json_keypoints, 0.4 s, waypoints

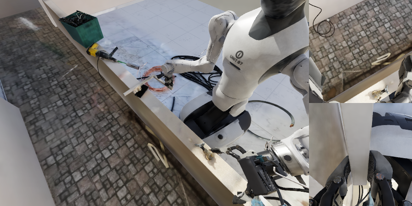R 193 -409 43, -5 14 -99, -98 -22 1, 26. L 556 335 645, 77 -24 -59, -29 -96 1, 120. Camera 742 273 1092, -26 -47 -84, -87 49 0
{"right": {"points": [198.6, -426.0, 161.5, 215.7, -404.5, 42.5, 170.8, -414.4, 43.1]}, "left": {"points": [463.4, 363.5, 716.3, 535.1, 267.9, 645.4, 576.0, 402.0, 644.6]}}

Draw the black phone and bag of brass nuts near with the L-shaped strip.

{"right": {"points": [169.1, -384.0, 160.1, 170.6, -363.5, 41.4, 151.8, -370.2, 41.7]}}
